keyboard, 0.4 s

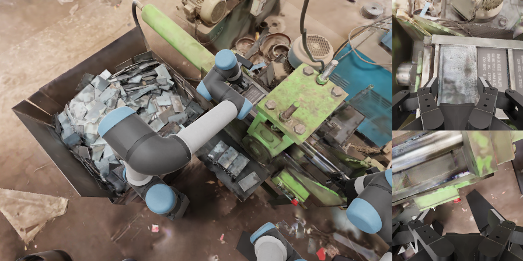R 536 849 69, -1 100 -2, 37 -2 -93, 85. L 207 890 591, 36 91 22, 70 -11 -71, 59. Camera 1153, -1 93 36, 100 1 0

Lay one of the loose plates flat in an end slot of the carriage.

L> f6 w1 x10
